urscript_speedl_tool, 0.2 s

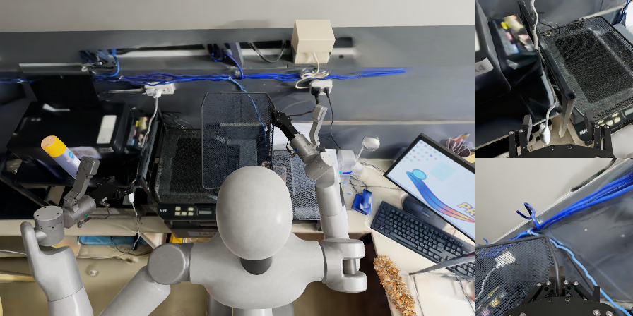R 112 742 677, -53 -15 83, 67 53 52, 3. L -399 804 423, 30 57 77, 93 0 -36, 71. Camera 1277, -2 84 54, 100 2 0

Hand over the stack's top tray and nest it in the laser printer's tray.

speedl(in_tool([-0.016, -0.104, 0.146, -0.31, 0.35, 0.35]), a=5) # right
rq_move(255) # right
speedl(in_tool([0.000, 0.000, 0.000, 0.00, 0.00, 0.00]), a=5) # left
rq_move(0) # left
